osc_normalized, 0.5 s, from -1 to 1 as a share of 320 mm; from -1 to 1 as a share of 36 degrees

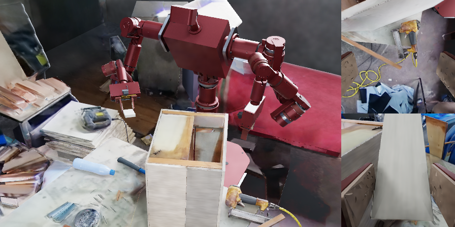R 444 -150 444, 71 61 -34, 65 -76 0, 45. L 427 421 503, 1 -9 -100, -100 1 -1, 74. Camera 1680 739 1450, -73 -39 -56, -47 88 0

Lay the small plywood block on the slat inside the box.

[0.000, 0.000, 0.000, 0.000, 0.000, 0.000, 1.00, 0.022, -0.351, 0.117, 0.100, 0.050, -0.240, -1.00]
